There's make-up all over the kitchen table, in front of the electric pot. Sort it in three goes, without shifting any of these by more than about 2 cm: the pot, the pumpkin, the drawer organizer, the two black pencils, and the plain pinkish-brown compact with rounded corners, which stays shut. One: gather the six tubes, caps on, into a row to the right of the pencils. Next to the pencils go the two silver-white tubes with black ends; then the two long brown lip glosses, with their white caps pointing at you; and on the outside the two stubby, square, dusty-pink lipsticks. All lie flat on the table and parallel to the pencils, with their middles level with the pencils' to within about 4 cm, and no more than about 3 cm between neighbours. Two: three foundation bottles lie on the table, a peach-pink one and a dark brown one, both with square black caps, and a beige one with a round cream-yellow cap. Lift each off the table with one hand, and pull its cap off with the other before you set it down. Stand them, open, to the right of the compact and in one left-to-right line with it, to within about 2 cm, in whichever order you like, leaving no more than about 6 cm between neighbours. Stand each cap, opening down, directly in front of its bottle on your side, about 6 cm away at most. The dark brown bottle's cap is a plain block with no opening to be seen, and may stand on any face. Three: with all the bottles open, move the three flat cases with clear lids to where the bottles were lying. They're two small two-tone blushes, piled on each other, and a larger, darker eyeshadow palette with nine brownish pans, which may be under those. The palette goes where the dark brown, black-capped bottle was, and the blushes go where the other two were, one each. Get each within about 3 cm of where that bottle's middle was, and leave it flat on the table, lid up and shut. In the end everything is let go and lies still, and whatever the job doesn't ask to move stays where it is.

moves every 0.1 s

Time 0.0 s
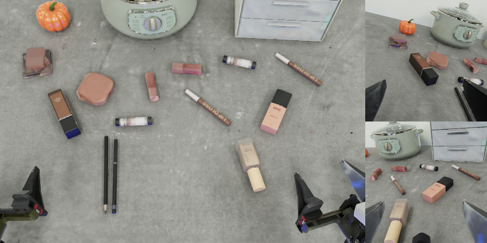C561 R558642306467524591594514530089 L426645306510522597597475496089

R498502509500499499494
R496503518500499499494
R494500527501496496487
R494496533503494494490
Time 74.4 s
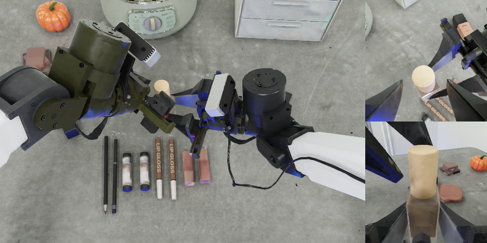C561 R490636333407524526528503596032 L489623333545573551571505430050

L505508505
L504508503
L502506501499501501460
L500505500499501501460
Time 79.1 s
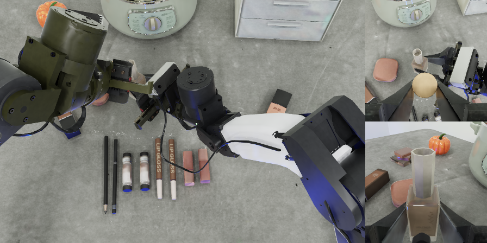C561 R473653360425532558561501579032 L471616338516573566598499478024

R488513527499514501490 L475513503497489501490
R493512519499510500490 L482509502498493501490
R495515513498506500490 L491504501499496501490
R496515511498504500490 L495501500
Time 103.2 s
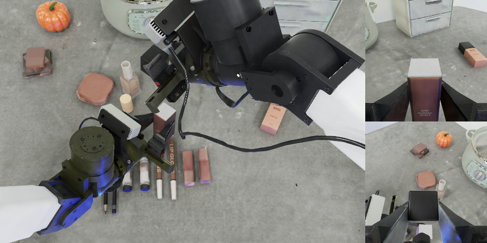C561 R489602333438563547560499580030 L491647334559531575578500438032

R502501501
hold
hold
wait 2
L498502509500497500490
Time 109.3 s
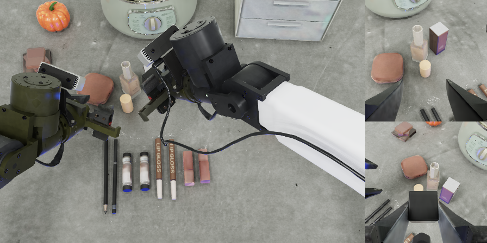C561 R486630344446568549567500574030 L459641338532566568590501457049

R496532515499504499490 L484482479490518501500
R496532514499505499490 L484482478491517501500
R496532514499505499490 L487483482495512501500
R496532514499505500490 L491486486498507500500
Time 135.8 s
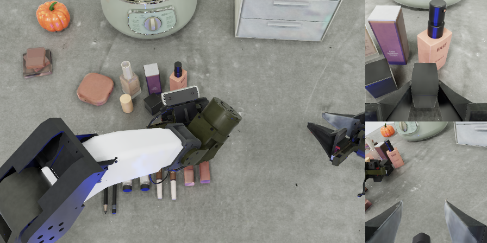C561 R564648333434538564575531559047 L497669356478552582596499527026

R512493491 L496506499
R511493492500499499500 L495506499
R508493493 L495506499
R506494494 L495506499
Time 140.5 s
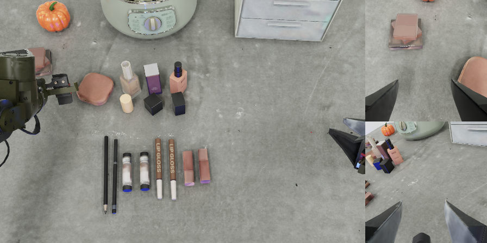C561 R572645329433539564574530560047 L423657359487572569598501518060

L479495526497505499500
L484495528498505499500
L487497526499504499500
L493497520500504499500
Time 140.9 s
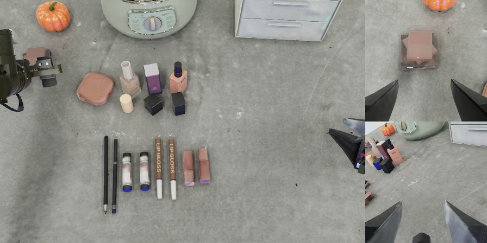C561 R572645329433539564574530560047 L415657369489574566599501516060

L496497517500503500500
L497498516501503500500
L497498515
L498498513
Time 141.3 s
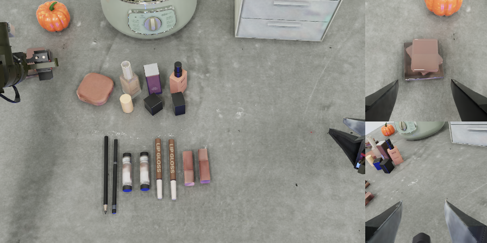C561 R572645329433539564574530560047 L413659373489575565599502515060

L499496512
L501496509
L501497508
L501499509
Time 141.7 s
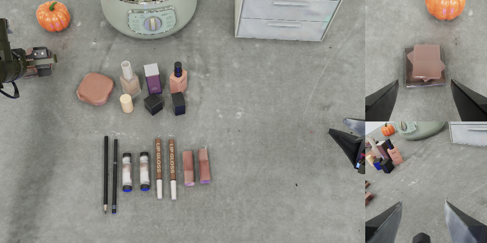C561 R572645329433539564574530560047 L412659376489575566599502515060

L501500510
L502498509
L503496506
L503494505
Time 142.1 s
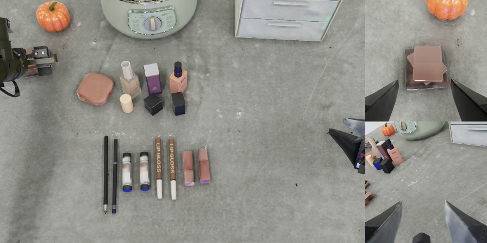C561 R572645329433539564574530560047 L411660377489575565599502515060

L503494504
L503494504
L503495504
L502495504
L501496503
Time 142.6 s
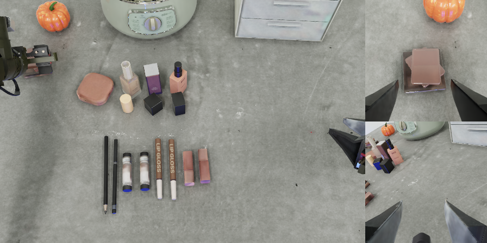C561 R572645329433539564574530560047 L412660378491574566599501513060

L501498501
hold
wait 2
L500504505
L499509509
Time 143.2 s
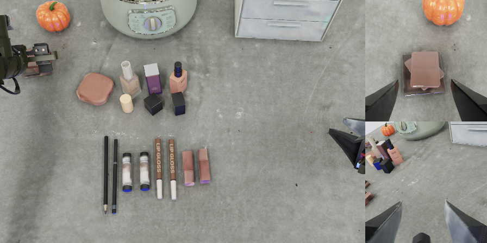C561 R572645329433539564574530560047 L412660380491574567599501513060

L498514514
L498517515
L498514514
L498511511
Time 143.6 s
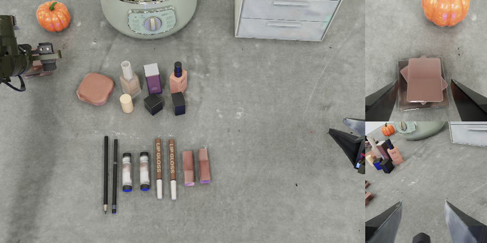C561 R572645329433539564574530560047 L411665385491574567599501513060

L499507508
L499506506
L499504503499499500460
L500503501499499500460
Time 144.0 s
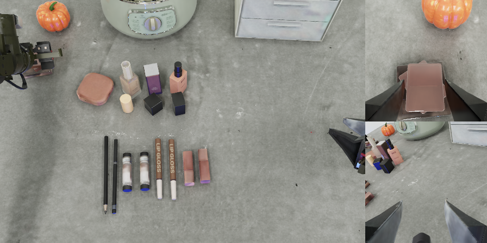C561 R572645329433539564574530560047 L411666387491574567599501513044

L500503499499499500460
L500503499499500499460
L500503499499500499460
L500503499499499500460
L500498499
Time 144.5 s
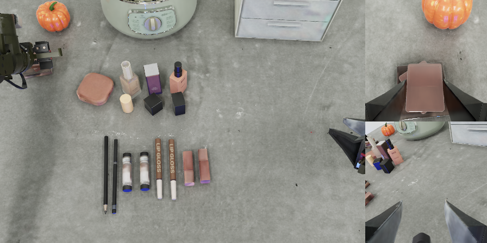C561 R572645329433539564574530560047 L411666387491574567599500513041

L500494499
L500484499
L500474500
L500478501
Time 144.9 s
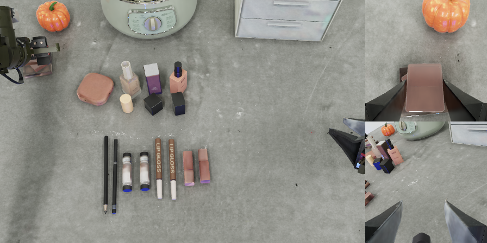C561 R572645329433539564574530560047 L411661387491575566599500513041

L500489501
hold
hold
L500498500
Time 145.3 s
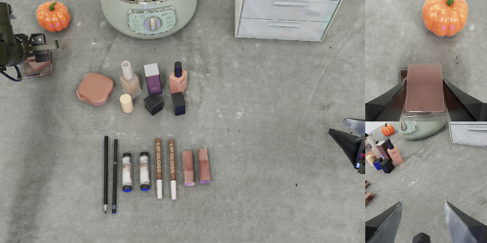C561 R572645329433539564574530560047 L411660387491575566599501513041

L500498500
L500498501
L501498501
L501498500
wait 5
L508493498
L517487496
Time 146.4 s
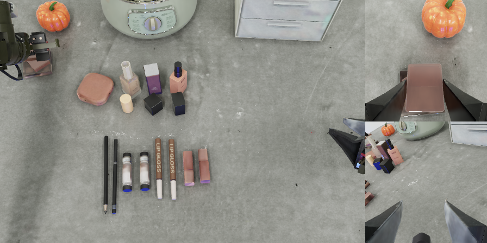C561 R572645329433539564574530560047 L411659386490574566599501514041

L526483493500502500490
L529482491499503499490
L529483490499503500490
L529484490499503500490
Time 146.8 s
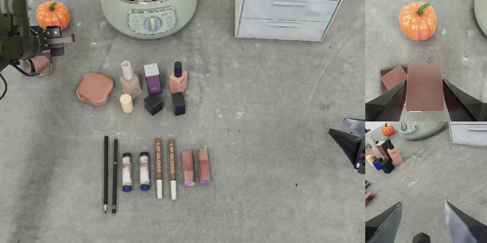C561 R572645329433539564574530560047 L422651384493574567600500510041

L531484491499505500490
L531485491499506500490
L532487490499507500490
L532488490499507500490
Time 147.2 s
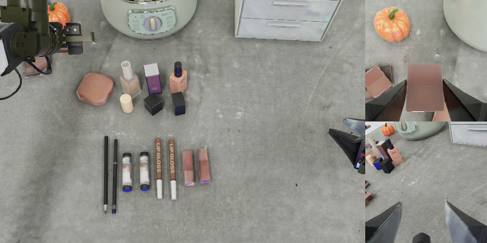C561 R572645329433539564574530560047 L437645381499574567600500501041

L532489490499507500490
L533489490500508500490
L534491490500508500490
L534492490500508500490
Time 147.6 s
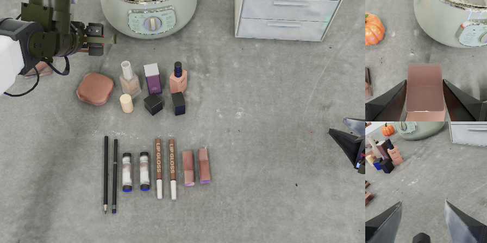C561 R572645329433539564574530560047 L448641378505574567600500492041

L535493490499508501490
L535494490499508501490
L535497490500508501490
L534500490499508501490
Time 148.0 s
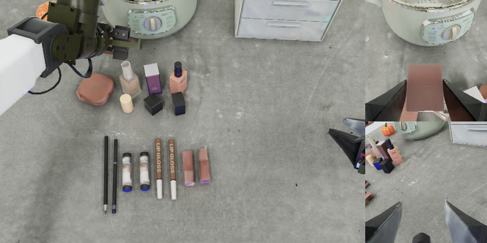C561 R572645329433539564574530560047 L462638375513574566598500481041

L534500490499509501490
L534502490499509501490
L535504490499509501490
L536504490499509500490
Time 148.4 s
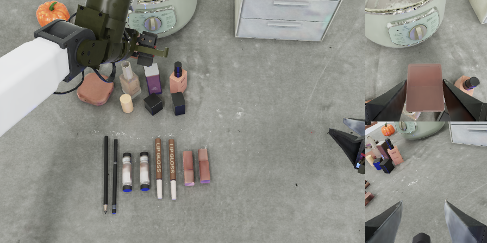C561 R572645329433539564574530560047 L478638371520574565595500470041

L536503490499509500490
L536503490499509501490
L536503490499509501490
L536504489499509501490
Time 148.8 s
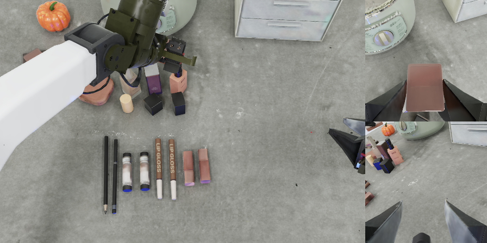C561 R572645329433539564574530560047 L492637368527573562592501460041

L536504489499509501490
L536505489499509501490
L536506489499509501490
L535506490499509501490
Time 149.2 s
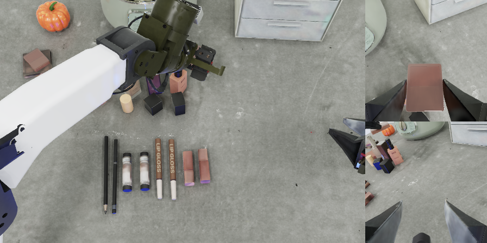C561 R572645329433539564574530560047 L506638364533573559587501451041

L535506489499509501490
L536507489499509501490
L536508489498510501490
L536509489498510501490
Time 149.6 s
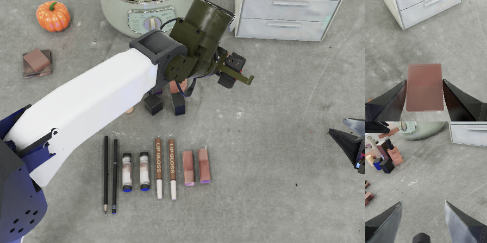C561 R572645329433539564574530560047 L520639361540573555581500441041

L534511489499509501490
L535512488499509501490
L535514488499509502490
L534515489499510502490
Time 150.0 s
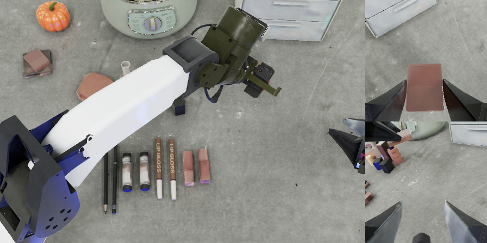C561 R572645329433539564574530560047 L534641358545573551574501433041

L532520489499509502490
L530524489498508501490
L526530491498507501490
L522533492499507501490
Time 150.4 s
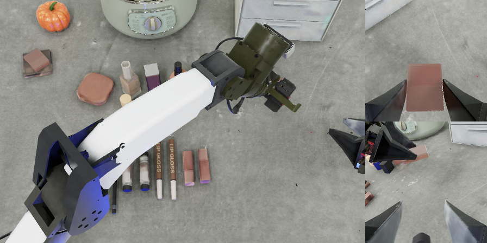C561 R572645329433539564574530560047 L545650355549574546568500427041

L517536495500506501490
L514536496500505500490
L508527497500503500490
L505525498
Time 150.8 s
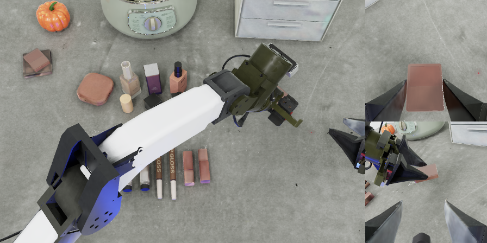C561 R572645329433539564574530560047 L549660354551574544565500424041

L504524499
L503527499
L501524498
L501519498
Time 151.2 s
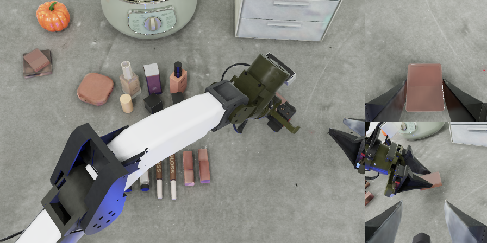C561 R572645329433539564574530560047 L549666354551573544565500424041

L501516498
L501517498
L500517498
L500514498
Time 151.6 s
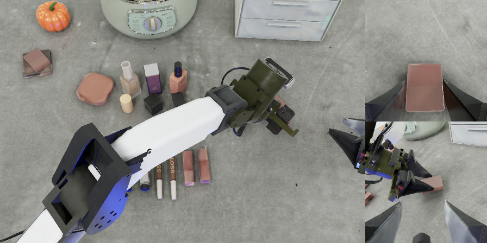C561 R572645329433539564574530560047 L550669354552573545565500424041

L500514498
L500515498
L499517498
L499514498499502502514
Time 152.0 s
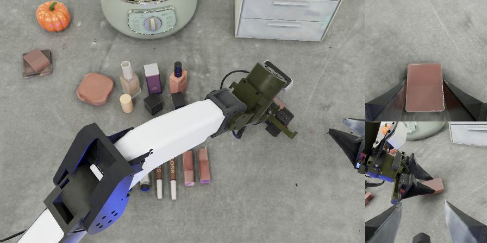C561 R572645329433539564574530560047 L550671354552573545565500424041

L500510498499502502513
L499508498499501501510
L499508498
L499508498
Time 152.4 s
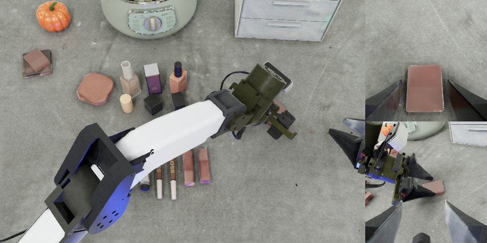C561 R572645329433539564574530560047 L550672354552573544565501424052

L500507498
L499506498
L499505499
L499504500
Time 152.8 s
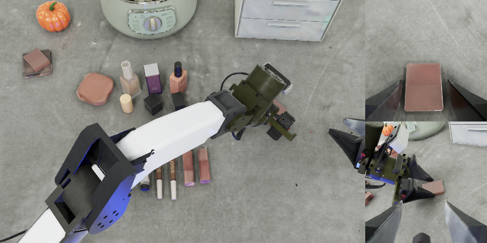C561 R572645329433539564574530560047 L550673353552574544564500423052

L499503500
hold
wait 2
L500492500
L500485500
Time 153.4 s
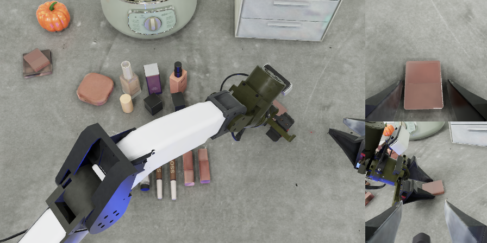C561 R572645329433539564574530560047 L549673353551575543564500423052

L497471500
L495460500
L485459499
L476466497
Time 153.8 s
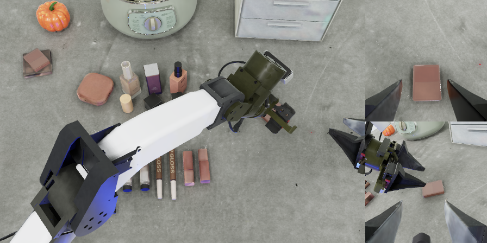C561 R572645329433539564574530560047 L545661352551575543564500423052

L469478496
L468483495
L467486495
L467486495
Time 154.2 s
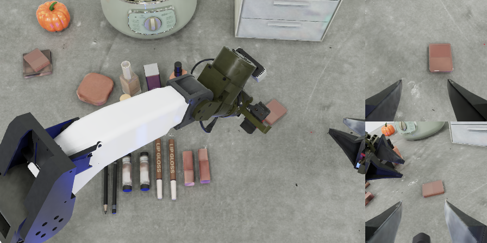C561 R572645329433539564574530560047 L532657349550576542564500424052

L467488498
L466489499
L466489501501500499505
L466489503501500499505
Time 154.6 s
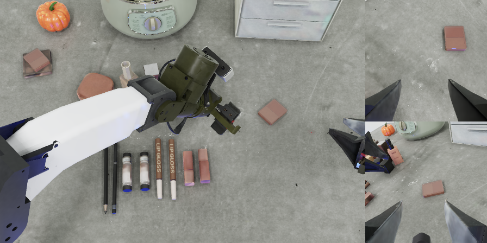C561 R572645329433539564574530560047 L517655348550576542565500424055

L465491504501498499500
L465492504501495499500
L465492505500491499500
L465492507500488498500
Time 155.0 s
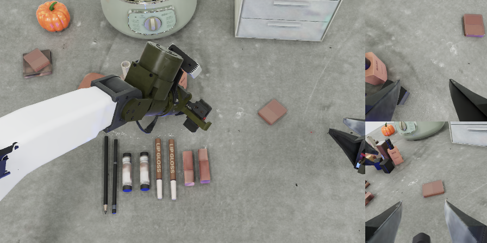C561 R572645329433539564574530560047 L505654349547576544569499428056

L463493509499484499500
L463493510498481499500
L463494509498480499500
L462495509497480500500
